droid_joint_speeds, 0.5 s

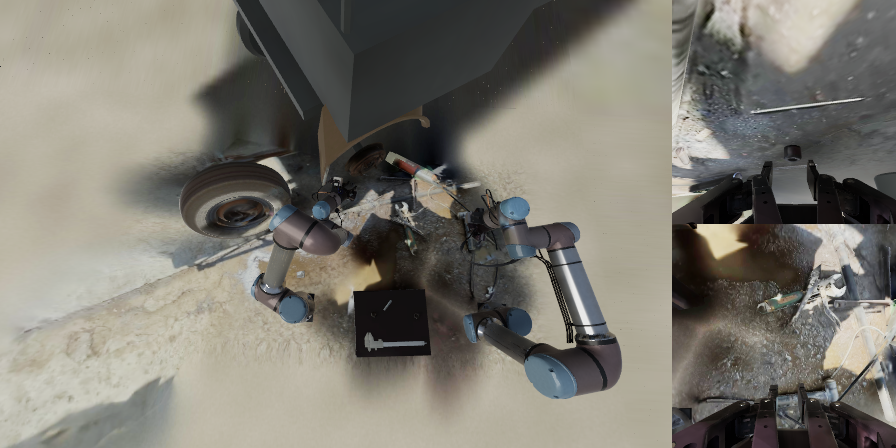R joints 103 -101 103 -92 -89 105, 372 -255 301, 0 1 -100, 100 -3 0, 24. L joints 61 -50 122 -216 -95 4, 637 248 38, 66 -47 -59, 58 82 -1, 40. Camera 90 299 1480, 22 1 -97, 5 -100 0

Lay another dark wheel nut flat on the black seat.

[0.00, 0.00, 0.00, 0.00, 0.00, 0.00, 0.72, 0.00, 0.09, -0.08, 0.00, 0.00, 0.00, 0.55]
